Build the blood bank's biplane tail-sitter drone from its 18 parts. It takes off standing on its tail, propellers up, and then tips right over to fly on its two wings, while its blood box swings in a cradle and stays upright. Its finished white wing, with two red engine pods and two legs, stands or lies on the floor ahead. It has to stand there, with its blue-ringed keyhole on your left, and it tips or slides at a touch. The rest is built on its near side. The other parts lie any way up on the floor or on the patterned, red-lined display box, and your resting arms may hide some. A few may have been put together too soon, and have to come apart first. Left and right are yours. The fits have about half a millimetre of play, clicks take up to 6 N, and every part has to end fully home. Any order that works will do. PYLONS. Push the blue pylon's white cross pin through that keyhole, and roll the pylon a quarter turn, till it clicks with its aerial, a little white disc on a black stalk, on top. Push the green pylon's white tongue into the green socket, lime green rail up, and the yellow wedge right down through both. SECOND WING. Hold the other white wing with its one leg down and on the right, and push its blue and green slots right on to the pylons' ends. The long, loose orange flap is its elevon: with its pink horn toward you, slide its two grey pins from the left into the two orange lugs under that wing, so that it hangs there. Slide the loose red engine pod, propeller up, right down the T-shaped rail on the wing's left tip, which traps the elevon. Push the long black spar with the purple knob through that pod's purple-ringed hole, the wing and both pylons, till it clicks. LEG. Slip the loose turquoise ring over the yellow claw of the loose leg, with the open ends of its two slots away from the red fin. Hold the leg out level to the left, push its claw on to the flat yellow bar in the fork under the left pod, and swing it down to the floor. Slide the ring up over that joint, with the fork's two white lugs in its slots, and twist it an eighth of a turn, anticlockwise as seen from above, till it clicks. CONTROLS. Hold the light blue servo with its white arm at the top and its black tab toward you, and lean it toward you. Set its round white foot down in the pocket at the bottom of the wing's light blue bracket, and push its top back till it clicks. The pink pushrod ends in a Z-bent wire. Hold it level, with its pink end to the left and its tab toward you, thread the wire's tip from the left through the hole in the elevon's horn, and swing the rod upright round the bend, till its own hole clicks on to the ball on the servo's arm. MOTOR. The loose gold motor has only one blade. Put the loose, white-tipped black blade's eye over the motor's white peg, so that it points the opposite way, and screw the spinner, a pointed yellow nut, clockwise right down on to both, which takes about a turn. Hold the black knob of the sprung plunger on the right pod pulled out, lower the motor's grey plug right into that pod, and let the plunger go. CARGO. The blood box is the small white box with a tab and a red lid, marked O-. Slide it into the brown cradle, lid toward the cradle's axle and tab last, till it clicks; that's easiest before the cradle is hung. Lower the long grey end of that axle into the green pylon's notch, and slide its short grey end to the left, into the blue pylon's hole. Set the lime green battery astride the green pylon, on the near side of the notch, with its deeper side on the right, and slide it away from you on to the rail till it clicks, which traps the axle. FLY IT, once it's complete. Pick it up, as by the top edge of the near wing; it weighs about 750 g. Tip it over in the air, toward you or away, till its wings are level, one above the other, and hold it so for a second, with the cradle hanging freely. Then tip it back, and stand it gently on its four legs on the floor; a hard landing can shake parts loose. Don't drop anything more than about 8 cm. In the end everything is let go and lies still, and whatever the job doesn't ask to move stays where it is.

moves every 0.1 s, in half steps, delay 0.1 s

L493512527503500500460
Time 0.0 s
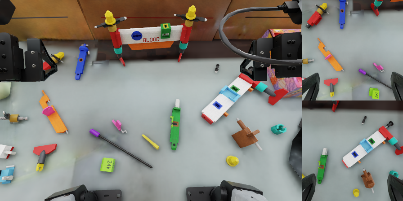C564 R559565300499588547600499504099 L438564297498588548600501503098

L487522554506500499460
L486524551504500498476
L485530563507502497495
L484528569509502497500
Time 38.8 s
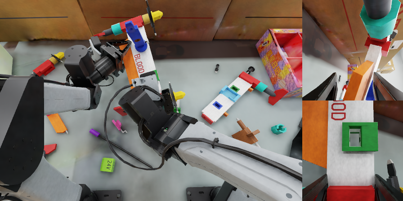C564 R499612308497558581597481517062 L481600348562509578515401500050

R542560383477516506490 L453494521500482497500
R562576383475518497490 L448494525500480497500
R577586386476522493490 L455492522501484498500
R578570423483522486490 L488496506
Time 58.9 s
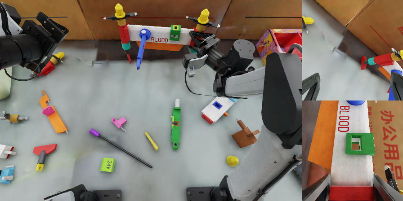C564 R534604358437502578500400502058 L432581334508561579572441538097

R500496500
R500496500
R500496500
R501500498503496500490
R498506496503492500490
R496508495503488500490
R495514497503486500490
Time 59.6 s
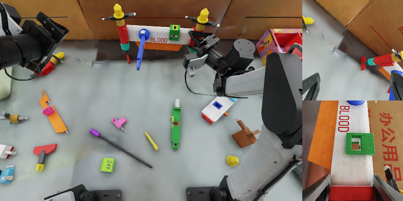C564 R533603357435501576500400501058 L432581334508561579572441538097

R498520496500486500490
R500530497499486502490
R501538498494486501490
R500542497494486501490
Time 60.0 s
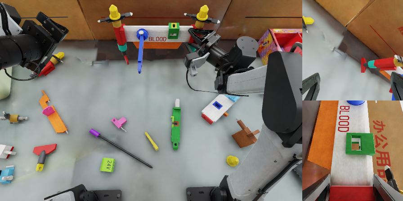C564 R532600357429497571500400496058 L432581334508561579572441538097

R500540497494488501490
R500540497494488501490
R501542498493488503490
R501544498492490501490
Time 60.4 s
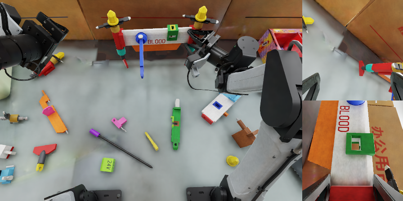C564 R531600356424496565500400494058 L432581334508561579572441538097

R503548500492494501490
R504552501490498500490
R505552503489500502490
R508548506489502502490
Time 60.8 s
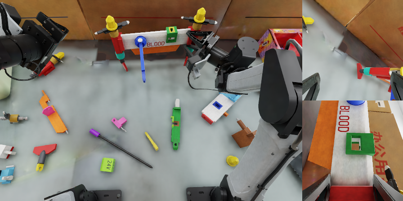C564 R530601355421496561500400493058 L432581334508561579572441538097

R508544506489502502490
R508542506489502502490
R508542506489504502490
R508544506489504502490
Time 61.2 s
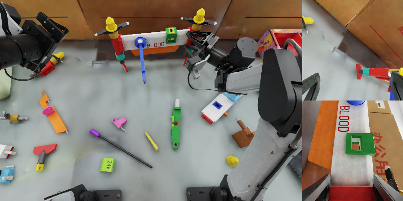C564 R530602355421495561500400493058 L432581334508561579572441538097

R508540506489504502490
R507526505492504501490
R503510502
R502504501
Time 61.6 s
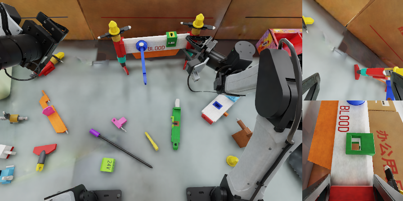C564 R531606355421497561501400496058 L432581334508561579572441538097

R502504501
R501504498
hold
hold
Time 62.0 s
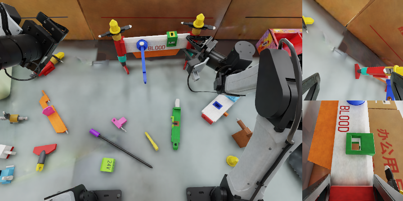C564 R531607356422498562501400497058 L432581334508561579572441538097

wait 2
R500502497
R502502497
R504504498
R507504497
R507504497501500498514
R504504498500500500508
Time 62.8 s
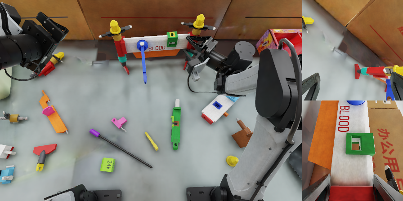C564 R532607356422498563501400498058 L432581334508561579572441538097

R501504498500500500507
R500506497
R500508497
R500508497
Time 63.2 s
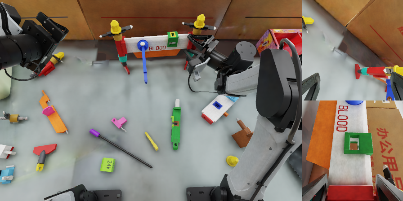C564 R532607356422497563501400497067 L432581334508561579572441538097

R498508499
R500506500500500497519
R500506500500500497519
R500508500498500499511
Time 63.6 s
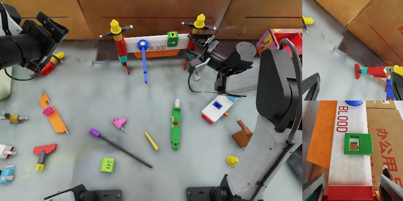C564 R532606355422496562501400495079 L432581334508561579572441538097

R500516503493500500500
R500518503492500501500
R500516503492500501500
R500514503493500500500
R500514503493500500500
R500514503492500501500
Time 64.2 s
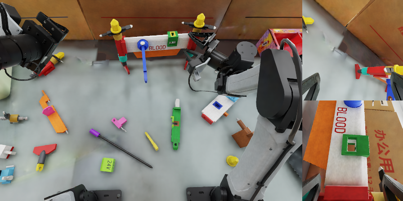C564 R532605355422496562500400493085 L432581334508561579572441538097

R500514503492500501500
R502514501492502501500
R500514503492502501500
R502514501492502501500
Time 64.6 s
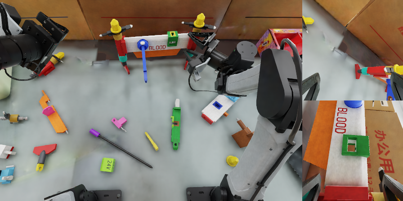C564 R532605355421496562500400493085 L432581334508561579572441538097

R502514501493502503500
R502514501493502503500
R502514501493502503500
R502514501493502503500
R502514501493502503500
R502514501493502503500
R506522499493502503500
R509530497492502501500
R524530483492502501500
R539530471492502501500
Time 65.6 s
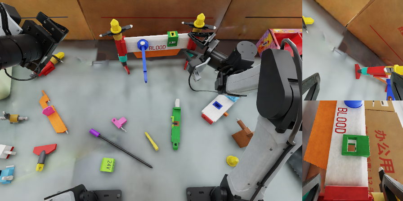C564 R532606355421497562500400494085 L432581334508561579572441538097

R544510450489502505500
R531462434502498504500
R502416413505492506500
R484380401510490507500
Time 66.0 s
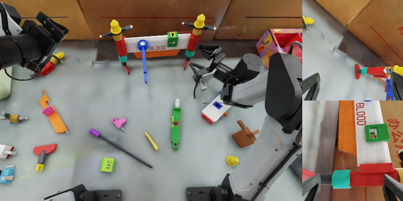C564 R540616347426505567505401512085 L432581334508561579572441538097

R473374403509490509500
R469394408504492512500
R475424431502492511500
R466446462491494516500
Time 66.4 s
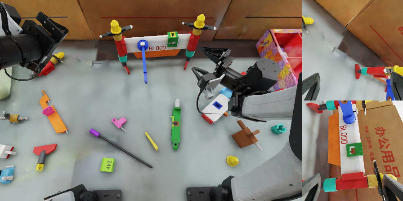C564 R538603333425504567510402517085 L432581334508561579572441538097

R454454485483496520500
R444458493476500524468
R434458493473500525468
R440460492472504527483
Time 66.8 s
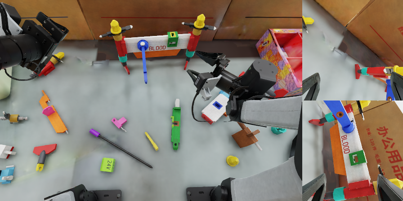C564 R532602330425507566520408533062 L432581334508561579572441538097

R447462492469506527500
R449468489469508527500
R449468489469510527500
R450468484467510526500
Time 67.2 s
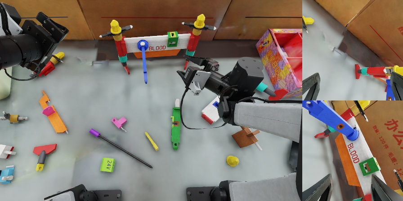C564 R523602328427514566532421552054 L432581334508561579572441538097

R451468483467512526500
R453468480467512526500
R453474477467514526500
R458476476471514524500
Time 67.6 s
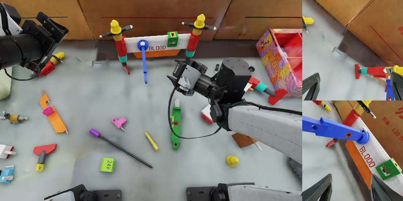C564 R515604325429523566543440567054 L432581334508561579572441538097

R464472478476514520500
R471466482483512520500
R481458492496508517500
R483458493500506514500
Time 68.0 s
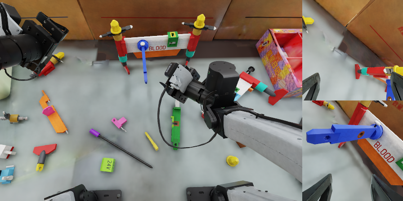C564 R510607320432533566551458575054 L432581334508561579572441538097

R482456495504504512500
R477452491505502513500
R476450493508502513500
R477450494508502513500
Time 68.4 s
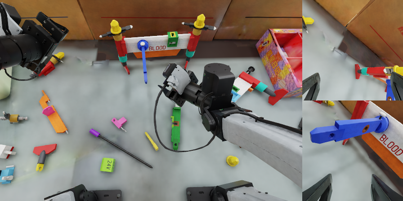C564 R509609319435538565556466576054 L432581334508561579572441538097

R476448493508502513500
R480444498512500514500
R483442503515498513500
R487442505519496511500
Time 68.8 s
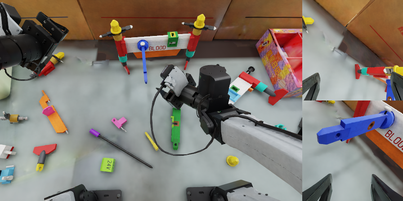C564 R508610317436542565558471576054 L432581334508561579572441538097

R485440507522496510500
R484438509524496512500
R484436509524496512500
R484440509523494509500
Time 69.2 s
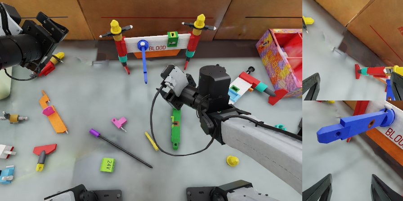C564 R508610316436542565559473576054 L432581334508561579572441538097

R487450508521494508500
R490464508515496506500
R492476504509496504500
R495486504506498502500
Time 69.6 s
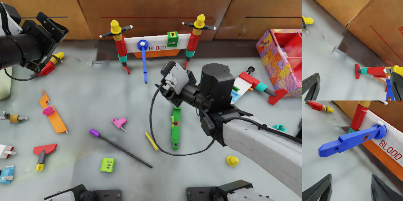C564 R506604317434535567559469575054 L432581334508561579572441538097

R498492503
R499494502
hold
R490508486488506504500
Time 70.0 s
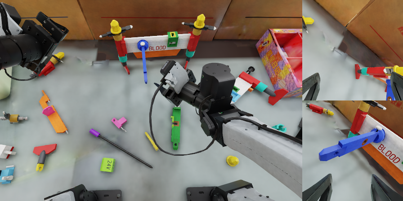C564 R506603317433533567559468574054 L432581334508561579572441538097

R483516471474510506500
R480530455461518507500
R489546449449526506500
R500564441443532504500
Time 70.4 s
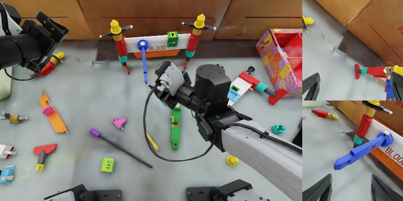C564 R501601313432534565560476576054 L432581334508561579572441538097

R507576437438536501500
R516580431439540496500
R522578427440542495500
R535578422442546492500
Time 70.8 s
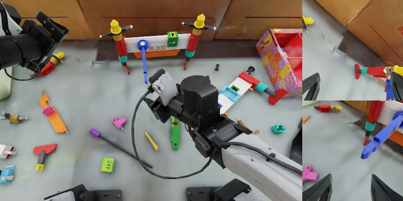C564 R497605304436545562567494574054 L432581334508561579572441538097

R543580420445548488500
R556580420450552484500
R565578421454552482500
R574574425460554480500
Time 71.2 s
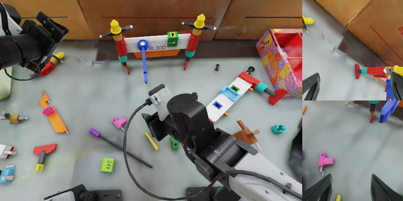C564 R498611291447561559579511560054 L432581334508561579572441538097

R580568431466552479500
R583560441474550477500
R584554449480548476500
R580558466486550475500
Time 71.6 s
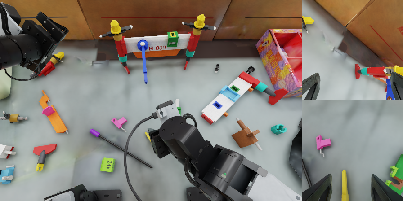C564 R503616280459571558589516543054 L432581334508561579572441538097

R574564478490554476500
R568564489494554477500
R564554496500552478500
R555536502505542482500
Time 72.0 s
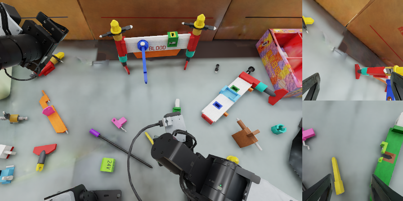C564 R508623276475576560596512524054 L432581334508561579572441538097

R552528502510538482500
R551520504513534485500
R550522501513532482500
R555520502517534483500
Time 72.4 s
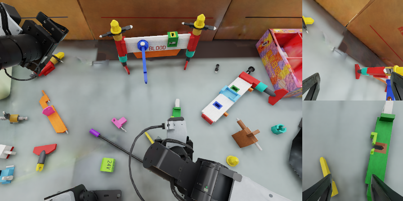C564 R511627276486576564599510510054 L432581334508561579572441538097

R554518503520534482500
R553514505519530484500
R551510507520526485500
R549504507522524486500
